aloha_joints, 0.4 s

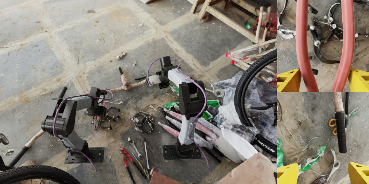R joints 9 113 80 -34 -5 -93, 443 -187 238, 35 14 -92, 90 20 38, 58. L joints -11 98 41 -26 -1 -4, 260 223 151, 11 0 -99, -12 -99 -1, 55. Camera -130 -30 1123, 49 -1 -87, -3 -100 -1
[-0.192, 1.715, 0.707, -0.456, -0.022, -0.072, 0.60, 0.153, 1.977, 1.388, -0.599, -0.081, -1.629, 0.62]

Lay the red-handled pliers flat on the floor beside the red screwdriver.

[0.163, 1.762, 0.641, -0.332, -0.012, -0.085, 0.15, 0.153, 1.977, 1.388, -0.599, -0.081, -1.629, 0.63]
